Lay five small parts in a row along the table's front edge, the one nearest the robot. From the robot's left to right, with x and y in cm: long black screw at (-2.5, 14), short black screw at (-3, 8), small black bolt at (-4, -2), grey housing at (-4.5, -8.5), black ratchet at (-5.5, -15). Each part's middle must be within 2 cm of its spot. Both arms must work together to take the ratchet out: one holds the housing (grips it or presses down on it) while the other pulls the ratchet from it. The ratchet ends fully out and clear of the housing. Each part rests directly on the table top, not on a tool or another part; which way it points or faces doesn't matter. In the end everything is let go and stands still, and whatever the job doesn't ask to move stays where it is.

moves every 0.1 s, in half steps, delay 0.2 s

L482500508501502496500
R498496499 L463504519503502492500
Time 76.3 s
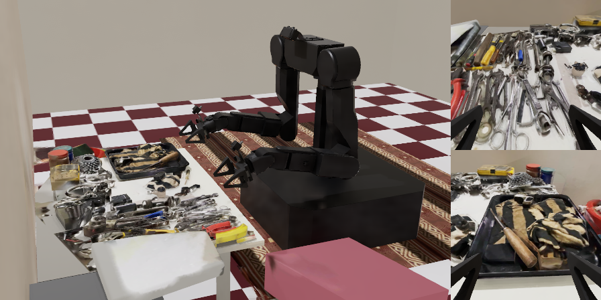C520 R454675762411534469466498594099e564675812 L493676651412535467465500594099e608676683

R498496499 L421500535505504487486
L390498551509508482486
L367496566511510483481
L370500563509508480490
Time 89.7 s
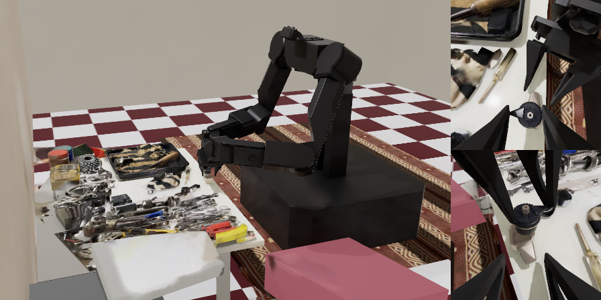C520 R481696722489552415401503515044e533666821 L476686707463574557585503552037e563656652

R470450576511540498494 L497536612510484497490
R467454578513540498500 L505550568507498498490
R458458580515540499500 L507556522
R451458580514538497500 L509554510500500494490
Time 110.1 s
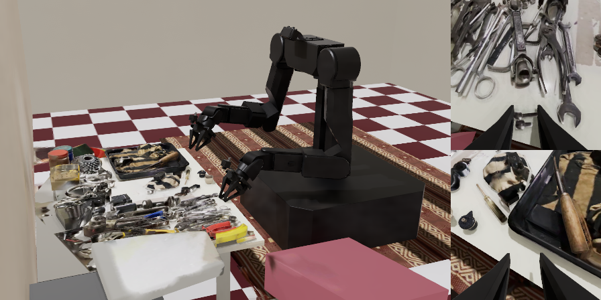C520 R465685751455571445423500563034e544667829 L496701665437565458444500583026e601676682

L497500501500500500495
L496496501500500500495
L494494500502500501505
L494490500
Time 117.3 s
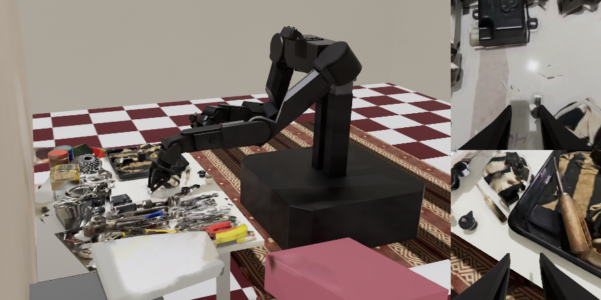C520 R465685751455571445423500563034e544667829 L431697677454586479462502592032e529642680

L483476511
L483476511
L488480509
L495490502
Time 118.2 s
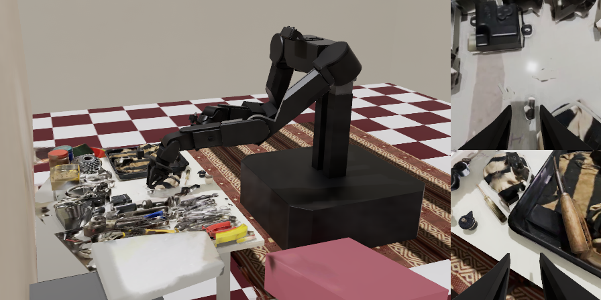C520 R465685751455571445423500563034e544667829 L429694679453586480462501593030e527640681

L502522507503498492500
L506524500503498492500
L506518502
L504510499
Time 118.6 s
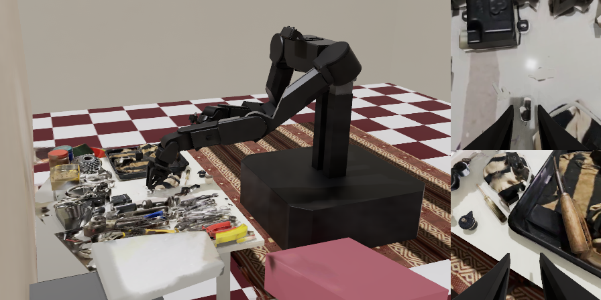C520 R465685751455571445423500563034e544667829 L429697680456588482462501593027e525638682

L504508499
L502512501
L502520501
L506520502
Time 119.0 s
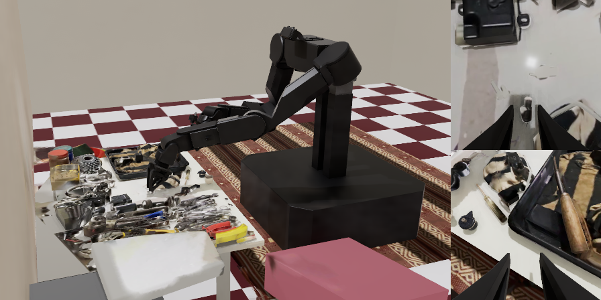C520 R465685751455571445423500563034e544667829 L429698680456588482462501593027e524637682

L506516502
L504510501501500498480
L504506501501500498480
L502502501500500500491
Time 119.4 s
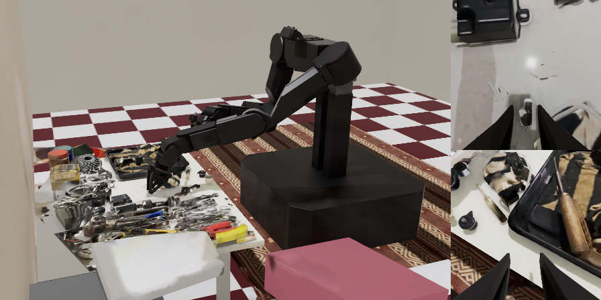C520 R465685751455571445423500563034e544667829 L430701680457588482462501593017e524636683

L502502501500500500495e496492494
L502504501500500500495e496492494
L504502484490504498495
L504504484
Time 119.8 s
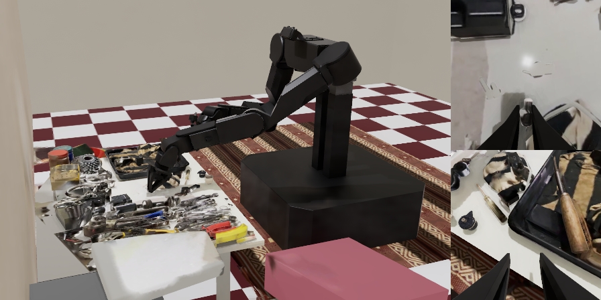C520 R465685751455571445423500563034e544667829 L429700683455588484464499593014e523635683

L504506489
L505506491
L503502491
L502502490
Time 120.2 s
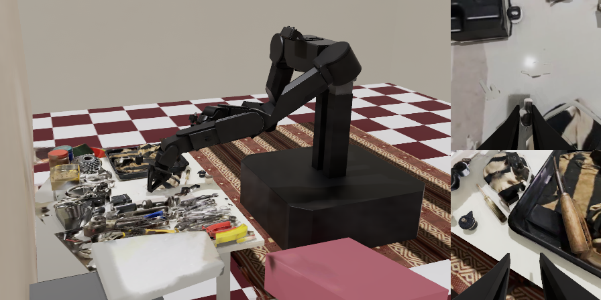C520 R465685751455571445423500563034e544667829 L429700682456588483463499593014e523635683

L502504490
L501502496
L503502497
hold
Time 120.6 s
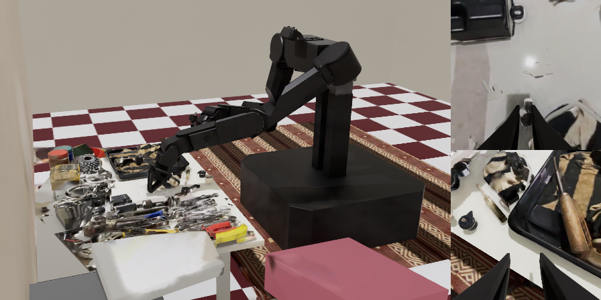C520 R465685751455571445423500563034e544667829 L429701682456588483463500593014e523635682

hold
hold
hold
hold
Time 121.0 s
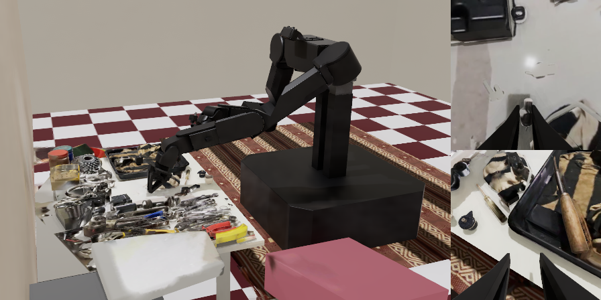C520 R465685751455571445423500563034e544667829 L429701681456588482463500593014e523635682

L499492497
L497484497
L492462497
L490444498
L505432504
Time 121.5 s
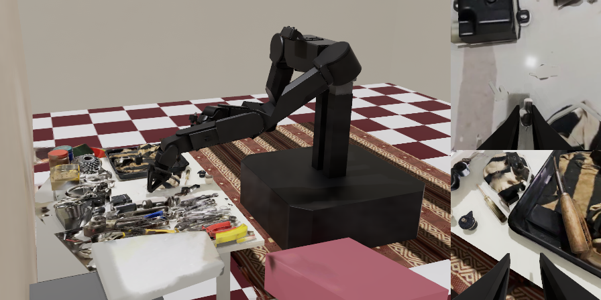C520 R465685751455571445423500563034e544667829 L429698679458589482462500592014e524636680

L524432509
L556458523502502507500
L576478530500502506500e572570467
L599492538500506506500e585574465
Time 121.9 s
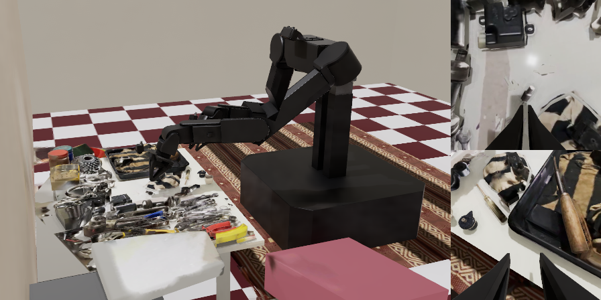C520 R465685751455571445423500563034e544667829 L435687679459589481460501592005e530642675

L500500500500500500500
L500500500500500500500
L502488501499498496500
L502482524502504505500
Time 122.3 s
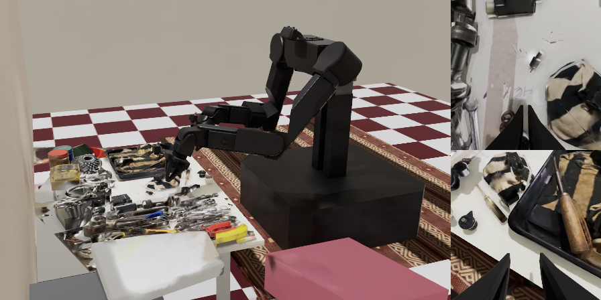C520 R465685751455571445423500563034e544667829 L445689678462590479459504591005e539650671

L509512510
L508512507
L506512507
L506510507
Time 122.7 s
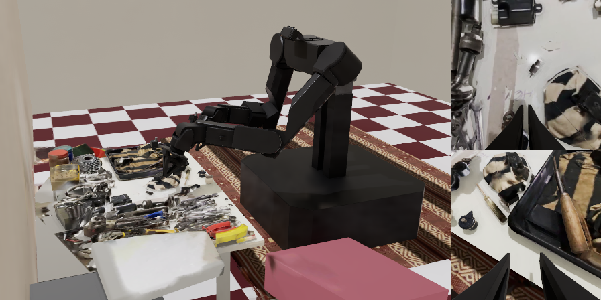C520 R465685751455571445423500563034e544667829 L444685680458589481460501592005e538649671

L504508506
L501504504
L501502504
L501500504
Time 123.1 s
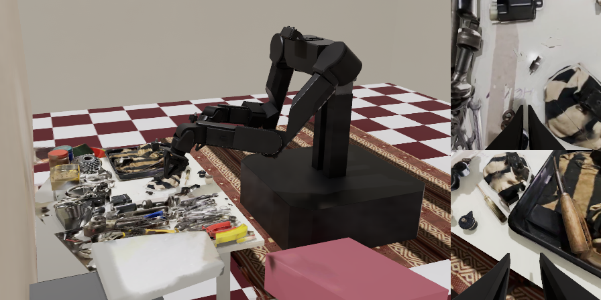C520 R465685751455571445423500563034e544667829 L445687680459589481460501592005e538649671

L500500506
L499500504
L489502502500510506505
L479504499498520510505
L466508494500532517513
L454512479498538523511
L454518464496538524517
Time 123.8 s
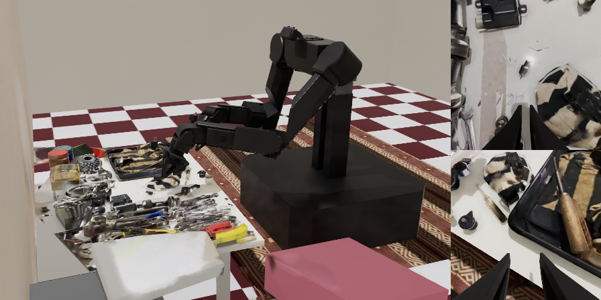C520 R465685751455571445423500563034e544667829 L439687685447584491480498598015e539649669

L450518467496540524512
L466514466495532519507
L481510465494522515500
L494514476497512508500
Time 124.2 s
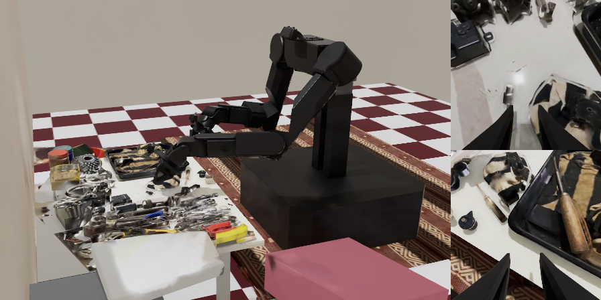C520 R465685751455571445423500563034e544667829 L432693683433574507509498600029e540648664

L499516480
L495504485
L491498488
L493492491
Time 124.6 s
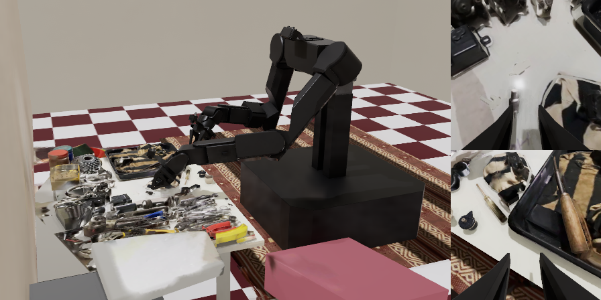C520 R465685751455571445423500563034e544667829 L432697682433574509512499599029e540646663

L492488493
L489482496
L489482494
L489482496
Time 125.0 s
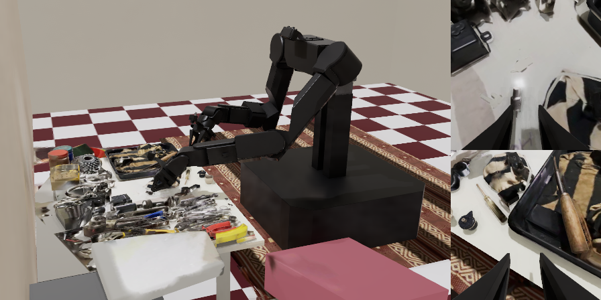C520 R465685751455571445423500563034e544667829 L432698681433574509512499599029e540646662

L489482494
L491484495
L495490496
L499496497
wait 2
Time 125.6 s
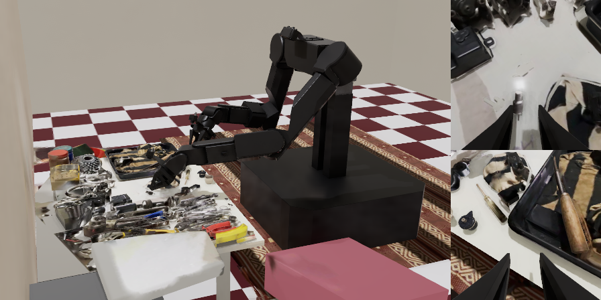C520 R465685751455571445423500563034e544667829 L431696681432573509512499599029e539645662

L493502491
L488506487499500502500
L487510483
L493516491
L498516499499498497500
L501512504
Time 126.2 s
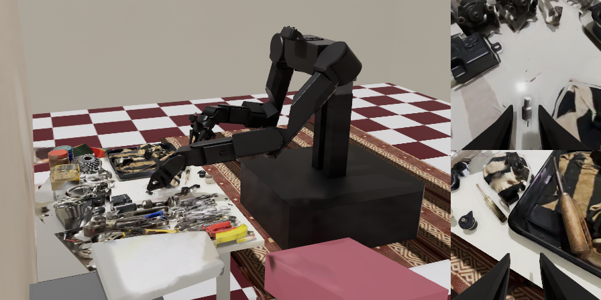C520 R465685751455571445423500563034e544667829 L429696677431572508512500599029e537643662

L499506515
L498506516
L498504516
L498504516
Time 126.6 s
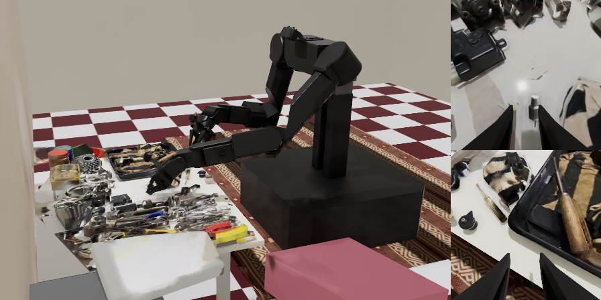C520 R465685751455571445423500563034e544667829 L429698676431573507511500599029e537643662

L498510516
L498518510
L501520503
L503516499
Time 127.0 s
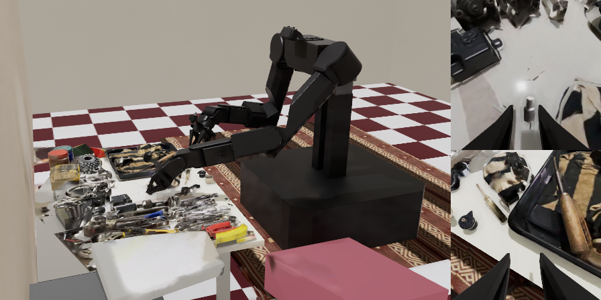C520 R465685751455571445423500563034e544667829 L429700677431572508511500599029e536643663

L500506500500500500494
L499502504500500500494
L499500504500502500488
L498500506500502500488
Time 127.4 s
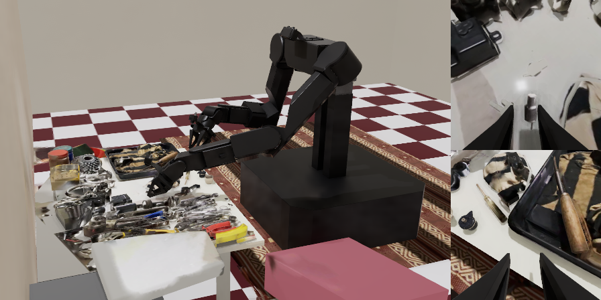C520 R465685751455571445423500563034e544667829 L429701677432573507510500599022e536643663

L497500503500500500489
L499500502500500500494
L499500502500500500495
L500500500500500500495
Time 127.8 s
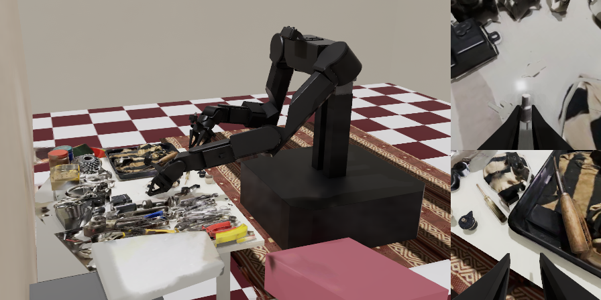C520 R465685751455571445423500563034e544667829 L429701678432573508511499599013e536643664

L500500500500500500504
hold
hold
hold
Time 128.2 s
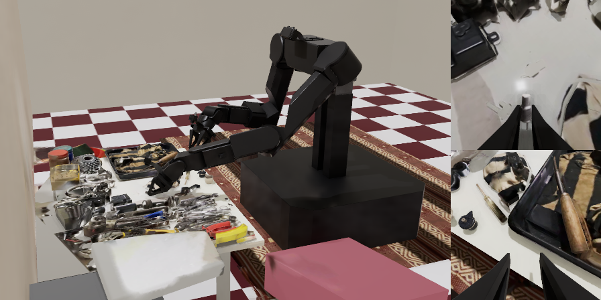C520 R465685751455571445423500563034e544667829 L429701678432573508511500599013e536643664

L500492500
L500484500
L499456502
L499432497
L528424504500498506500
